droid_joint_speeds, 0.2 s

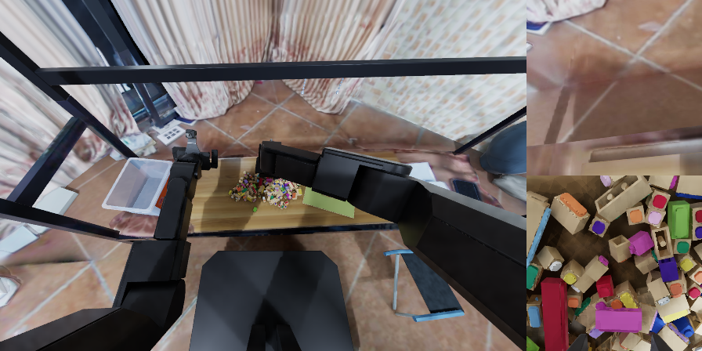R joints -46 3 79 -65 -73 -64 61, 541 2 45, 0 0 -100, -8 -100 0, 30. L joints 7 -8 0 86 0 -1 -34, 616 265 118, 86 8 -51, 1 -99 -14, 99. Torso joints 160. Base. Camera 220 24 622, 50 0 -87, 0 -100 -1

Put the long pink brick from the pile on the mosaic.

[0.02, -0.03, -0.04, 0.09, -0.01, 0.07, -0.07, 0.69, 0.00, 0.00, 0.00, 0.00, 0.00, 0.00, 0.00, 0.01, 0.000, 0.000, 0.000, 0.00]
